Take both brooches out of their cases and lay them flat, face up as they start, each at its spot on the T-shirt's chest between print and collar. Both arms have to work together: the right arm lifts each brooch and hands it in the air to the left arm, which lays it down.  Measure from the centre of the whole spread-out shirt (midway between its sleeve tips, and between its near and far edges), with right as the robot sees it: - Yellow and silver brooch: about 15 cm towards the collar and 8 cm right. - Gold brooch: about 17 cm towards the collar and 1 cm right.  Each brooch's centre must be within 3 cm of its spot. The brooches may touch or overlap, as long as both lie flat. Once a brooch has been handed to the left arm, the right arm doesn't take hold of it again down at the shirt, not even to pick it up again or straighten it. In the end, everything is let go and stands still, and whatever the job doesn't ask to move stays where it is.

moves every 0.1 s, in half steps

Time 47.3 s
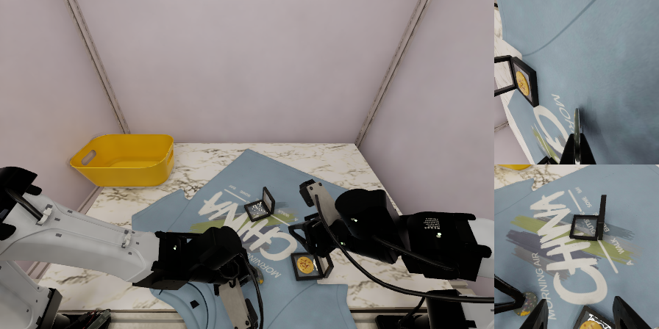C540 R529603319450562560583515553056 L504630301567572517431570482005

R517494503500560497500 L492510499502500503510
R518494502502560499500 L490506497502500503521
R520494500502560499500 L490500497502500503512
R520496498502560499500 L486496498501500502523
R522496496502560496500 L482492496501500502514
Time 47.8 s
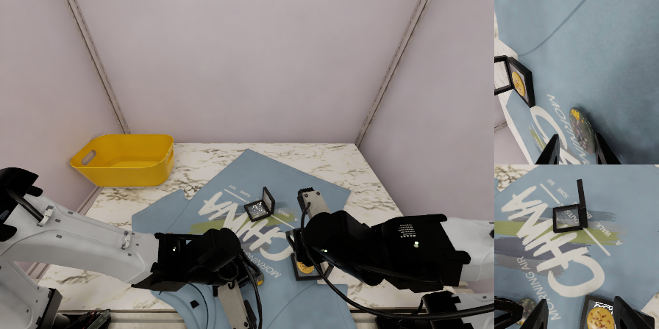C540 R529606315471567568595512529056 L503631301567572518430569482035

R521496495504560495500 L471488494501500502509
R524498493504558495500 L464480491
R527498493505558494500 L449468487
R530498491505556494500 L442456488
R527498490507554493500 L439434497503502498500
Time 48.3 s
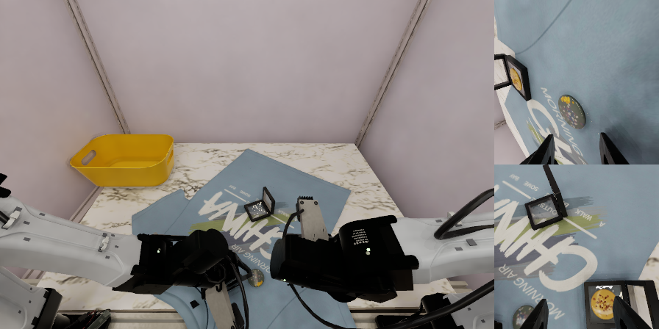C540 R528609312495571570600507500056 L496628299567572518430569482040

R528498487507552493500 L437422505
R529500489509546491500 L444420525502506496500
R529500492510542493500 L450426543502508496500
R529498496510534493500 L455446544502510499500
R526502499510528493500 L465448544503514498500
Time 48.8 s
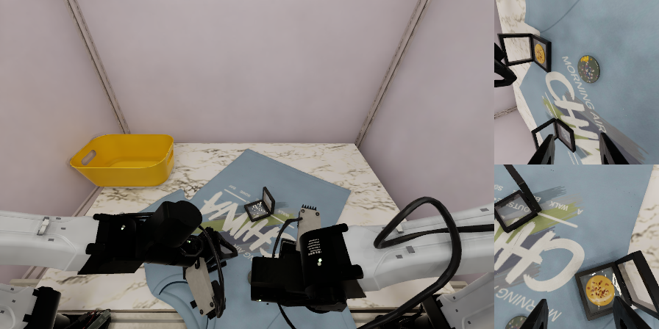C540 R530613309515572568597503476056 L488615306570569519434572480040

R522506496508524494500 L477436544503518493500
R519512496507522495500 L484418553506520488500
R518516494505520494500 L489406560508520484495
R518520494504518495500 L488406555508522484495
R517522493504516495500 L486414549507522485500
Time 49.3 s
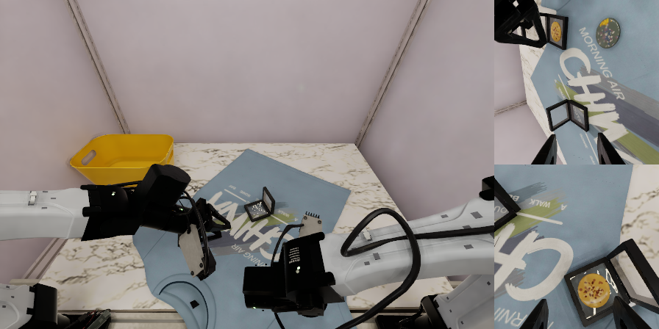C540 R532619308524571566594500465056 L484604319574564518438577483036

R514514495505512497500 L489432530505520489500
R514512495504510495500 L491444521505520489500
R515510497504508495500 L492454513503518493500
R515512497504508495500 L491456519503516493500
R515510497504508495500 L492458520504514495500
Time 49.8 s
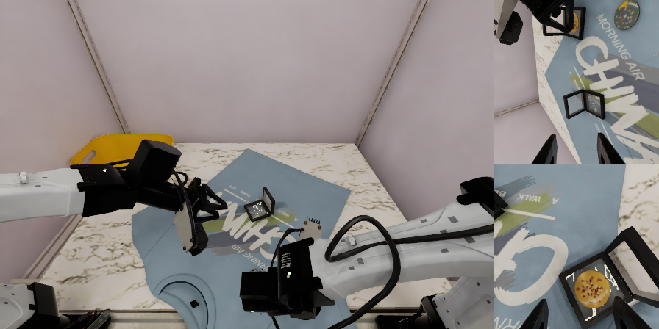C540 R533622308528572564592500460056 L483596326579559515442581487036

R515510497504506495500 L493466515504514495500
R515508497504506495500 L494476509502512496500
R513506498504504495500 L495476506500510497500
R516506498504504495500 L496476508502510496500
R516506498504504492500 L495472511502510496500
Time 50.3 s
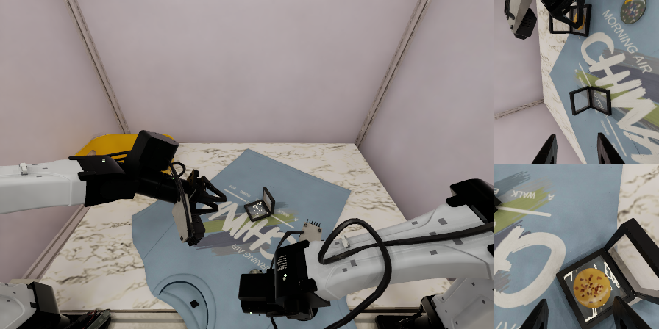C540 R533624307529572563591501458056 L482593329581558513444582489036

R516506498504504492500 L494474512503510498500
R516504498504502492500 L496478508502508499500
R516500498504502492500 L497482502502508499500
R514496500504502495500 L496486498502508499500
R514496500504500495500 L496488498502506499500
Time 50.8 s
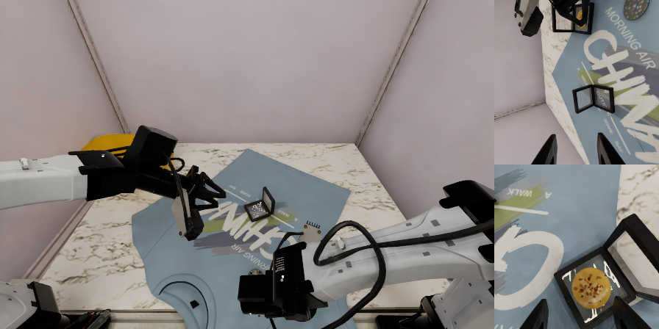C540 R533625307530572563590500457056 L482591330581557512444582490036

R514496500505500494500 L497488500502506499500
R516496501505500494500 L497488500
R516496501504500492500 L497488500
R516496501504500492500 L497488500
R516494501504500492500 L497488500
R516494501504500492500 L497488500
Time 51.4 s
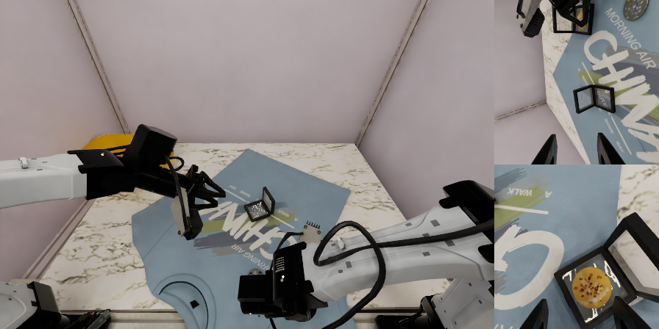C540 R533625307530572563590500457056 L482591330582557511444582491036

R516494501504500492500 L499492498
R516494501504500492500 L499496498
R516494501504500492500
R516496501504500492500
R514496500504500492500
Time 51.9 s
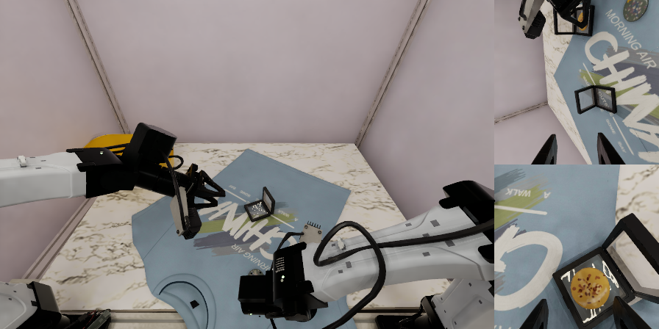C540 R533625307531572563590500456056 L482590330582556510444583492035

R513496501504500495500
R510496503504500495500
R508496504
R507496503
R507496503
R507496503
R505496504
R505496504
R505496504
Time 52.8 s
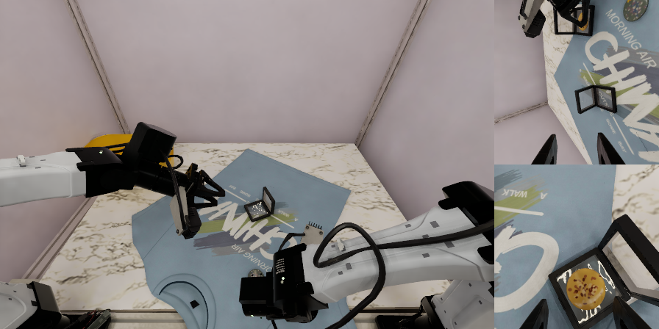C540 R534625307532571563590499456056 L482590330582556510444583492035

R503496505
R502496503
R506498505
R510500507
R513504511503502498500
R515506514
R509504513
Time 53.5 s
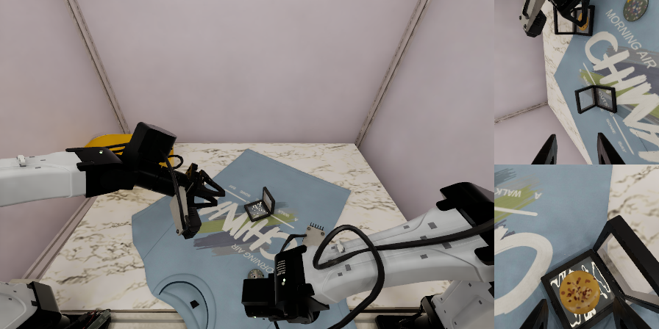C540 R536627306534571562590496456056 L482590330582556510444583492035

R508506514504504502500
R504506517505504504500
R503504518503504505500
R503510518505504504500
R502512516505502504500
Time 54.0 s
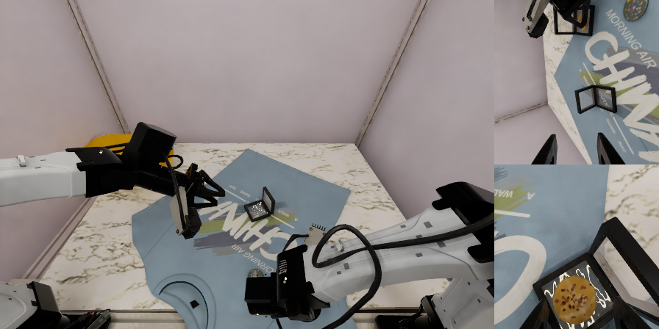C540 R538628307535571562589496455056 L482590330582556510444583492035

R499510513
R499512513
R497512512
R497514512
R497516512
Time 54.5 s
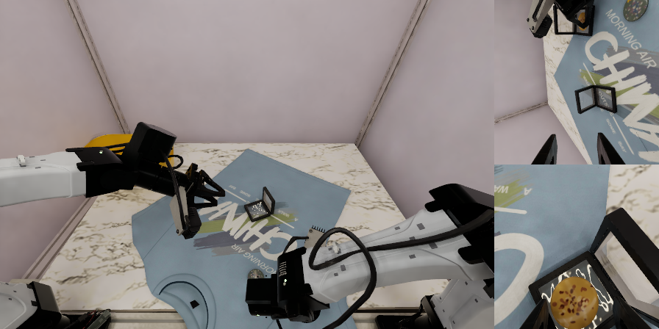C540 R538631307534571562589496454056 L482590330582556510444583492035

R497516512
R497516512
R497516512
R500500500500500500500
R500500500
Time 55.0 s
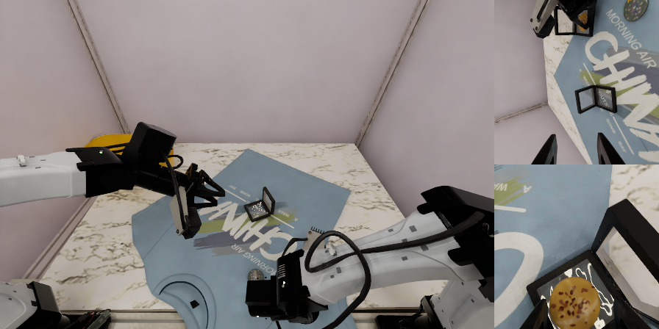C540 R538632308534570563589497455056 L482590330582556510444583492035

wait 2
R501496504501502502500
R501494509
R500496510
R499496513
R499500513
R498502511
R497506510
R497508510
R497510510
R497514510
R497516510
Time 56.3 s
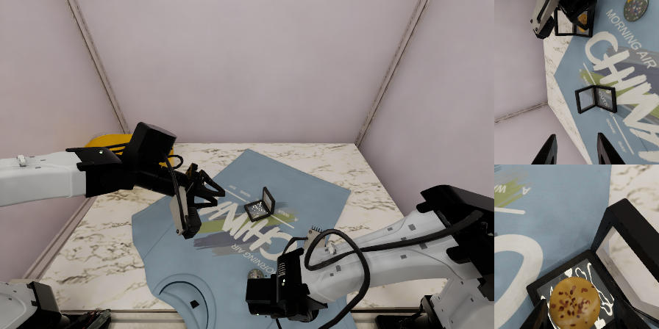C540 R538632308535570563589497454056 L482590330582556510444583492035

R499518508
R497518507
R500500500
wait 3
R500492500
R498484501
R497478500
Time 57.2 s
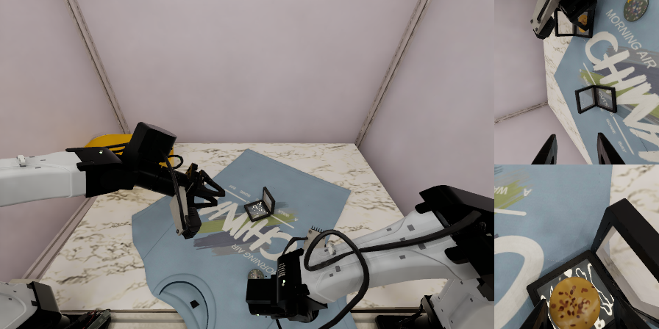C540 R538632309535569563589497454056 L482590330582556510444583492035

R496472501
R493472505
R491472511
R489478515500502507500
R490482517500502507500
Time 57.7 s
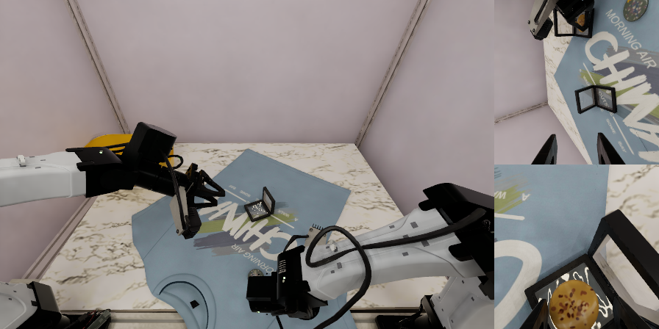C540 R539631309536569563588496454056 L482590330582556510444583492035

R488484514500500507500
R487486509500498507500
R485484506500498507500
R485486506500498507500
R485486506500498507500
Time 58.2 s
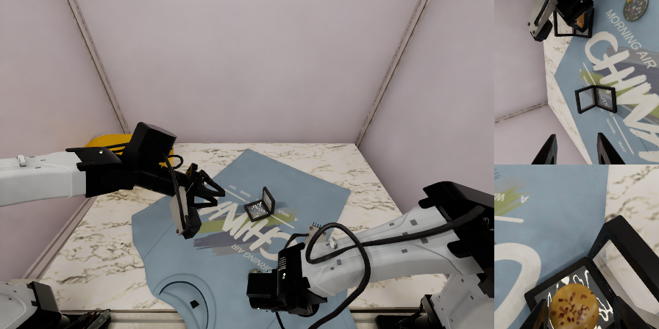C540 R540631310537569562588495454056 L482590330582556510444583492035

R485486506500500507500
R485486506501500509500
R485486506501500509500
R485486506501500509500
R485486506501500509500
R485486506501500509500
R485486506501500509500
R487490507502500506500
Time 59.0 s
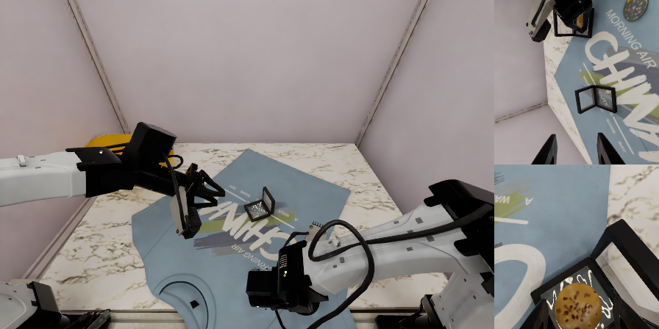C540 R539629310535570563588497453056 L482590330582556510444583492035

R491494504
R495498503
R497500502
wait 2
R500504503
R501510504
R501514504
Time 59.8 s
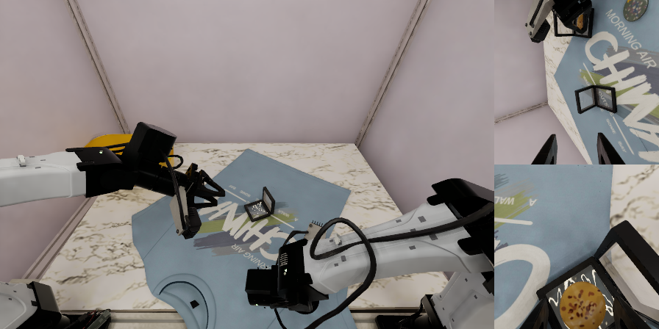C540 R538629311534570563588499453056 L482590330582556510444583492035

R502518503
R506522501
R507524500
R510528500500498493500
R514532500500498493500
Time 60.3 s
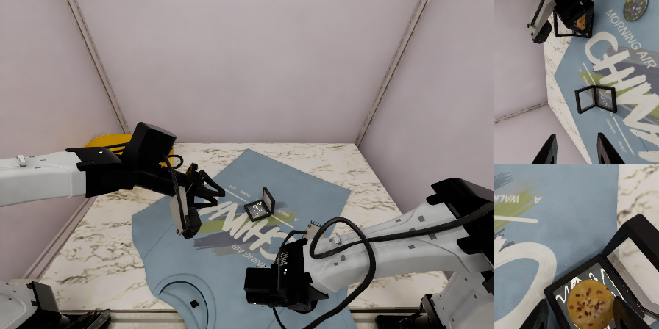C540 R536630311532571563588502453056 L482590330582556510444583492035

R516534498499498491500
R516534498499498491500
R514534500499500491500
R513536501499500491500
R500500500500500500500
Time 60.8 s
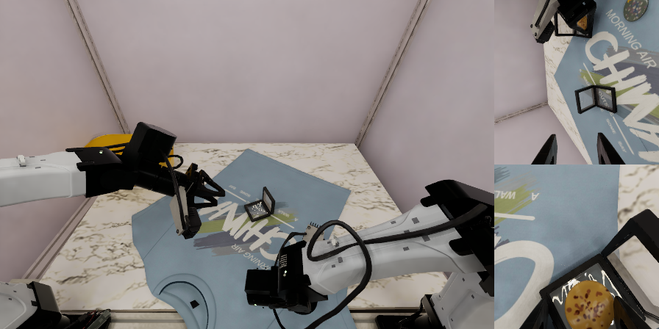C540 R537632311532571563589501454056 L482590330582556510444583492035

R500500500
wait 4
R502498499499500498500
R504492499
R510494497499500496500
R517494496500500493500
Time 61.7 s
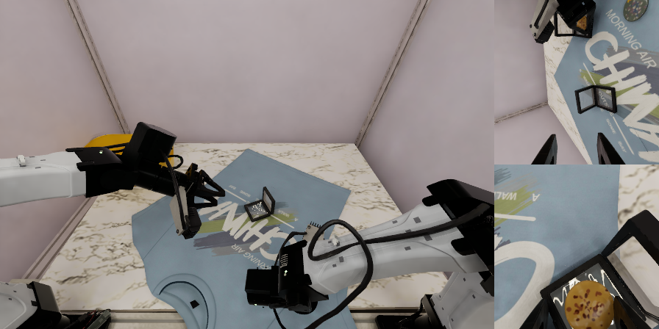C540 R537631311532571563589501454056 L482590330582556510444583492035

R517500496500500493500
R517504496500500493500
R517508496500500493500
R515510497500500493500
R515512497500500493500
R515514497500500493500
R515514497500500493500
R515514497500500493500
R515514497500500493500
R515514497500500493500
R514512495500500493500
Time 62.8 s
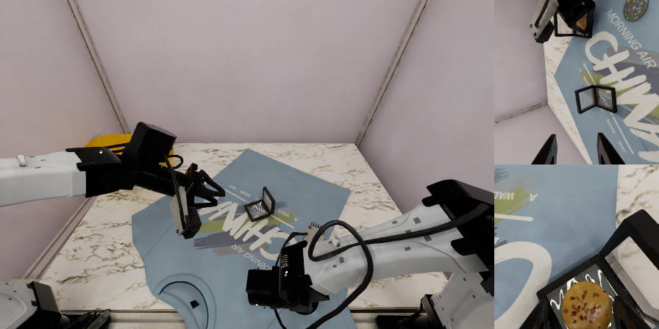C540 R537631311532571563589501454056 L482590330582556510444583492035

R510512497
R510512497
R510510497
R510510497
R510510497
R510510497
R510510497
R510510497
R508508497
R508506497
R506506498
R506506498
R506504498
R506504498
R506504498
R506504498
R506504498
R506504498
R506504498
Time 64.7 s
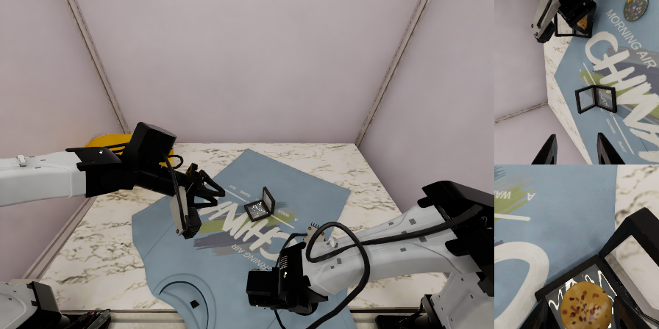C540 R538632311533570563589499454056 L482590330582556510444583492035

R505504497
R505504497
R503504498
R503504498
R503504498
R503504498498502501495
R503504498498502501495
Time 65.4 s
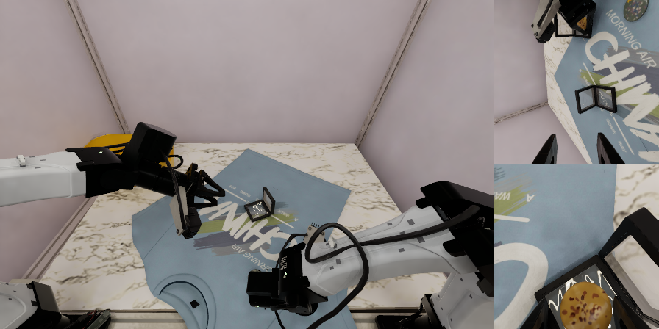C540 R538632311534569564589499454054 L482590330582556510444583492035

R503504498498502501494
R500504497498500501494
R499504496497500502495
R499502496497500502494
R497502495497502502494
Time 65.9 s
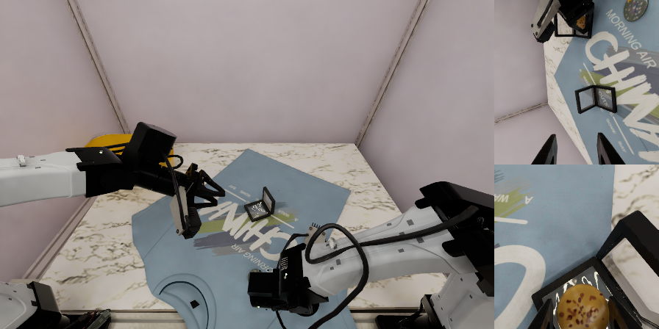C540 R539632311534568564589499454046 L482590330582556510444583492035

R497504495497502502494
R497504495495502503494
R497504495495500503494
R495504496495500503495
R495504493495500503495
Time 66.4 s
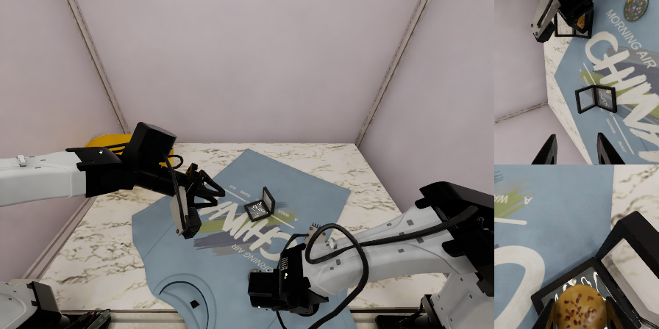C540 R539632311534568565589499454042 L482590330582556510444583492035

R494504495495500503507
R494504495
R495504496
R497504495
R495504496
R494504495
R494504495
R495504493
R494504495
R494504495
R494504495
R494504495
R495504496
R495502496
R495502496
R494502495
R494502495
R494502495
R495502496
R495502496
R495502496
R495502496
R495502496
R495502496
R495502496
R494490495
R491478494498498504500
R484454494499492506500
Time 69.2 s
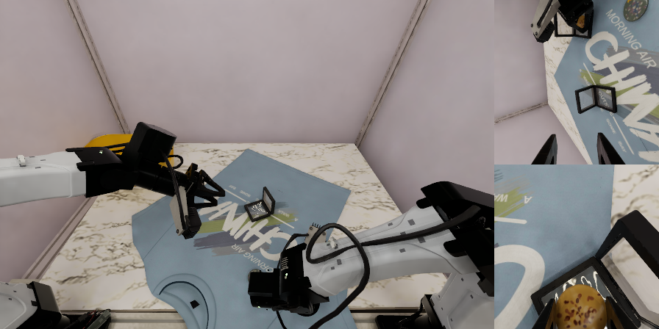C540 R539632311534569564589498454042 L482590330582556510444583492035

R478432496502486506500
R467408502507476507500
R457388509516466508500
R465404513516470506500
R465404520521466505500
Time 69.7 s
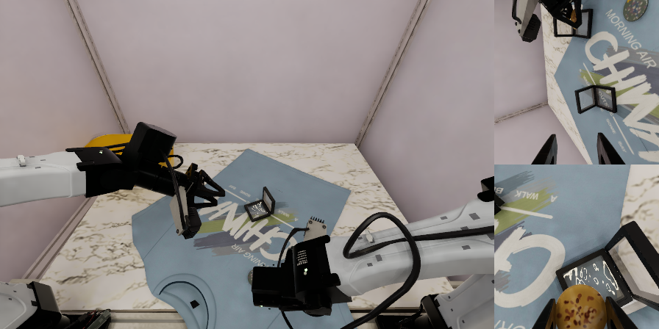C540 R534623308521574564594503465042 L482590330582556510444583492035

R461402525525460504500
R454404533530452508500
R452406537534446513500
R459424542537446513500
R458438545537446513500
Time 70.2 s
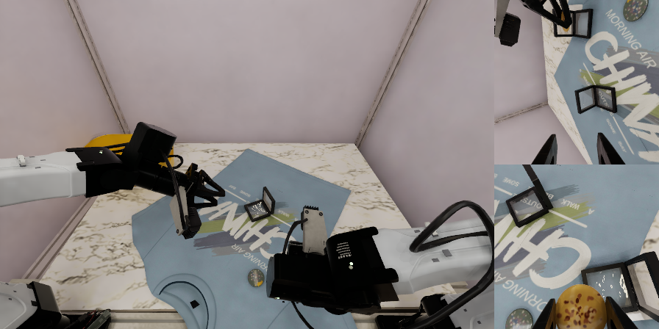C540 R530614310497571570599510494042 L482590330582556510444583492035

R455446547538446515500
R452444549537448518500
R449442549535450522500
R444440545532448524500
R441440542530448525500
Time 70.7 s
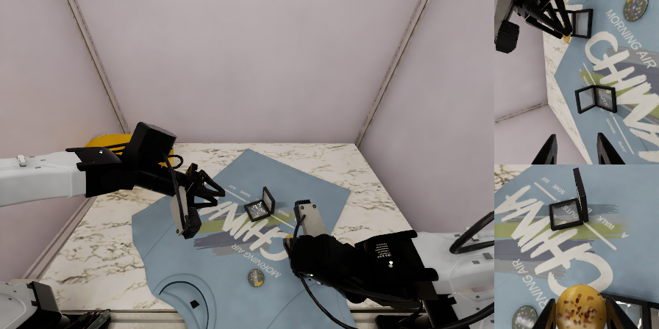C540 R526612315469563572595515528042 L482590330582556510444583492035

R442440539529448526500
R440438536527446527500
R440436533528446529500
R442434532528444529500
R442432529528444532500
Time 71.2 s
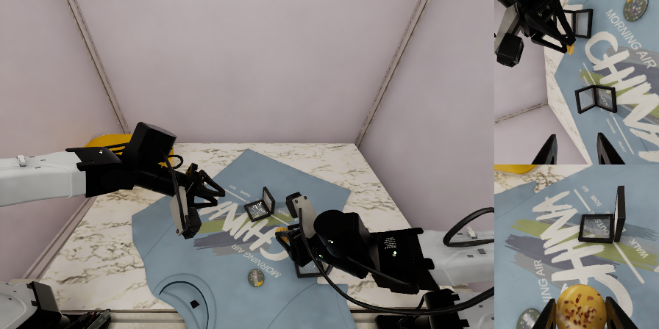C540 R521612320443555561580520556042 L482590330582556510444583492035

R443428526528442532500
R444428525528442532500
R445434522528442529500 L510504500
R448440520528442529500 L520506500
R450440519528442529500 L536512502
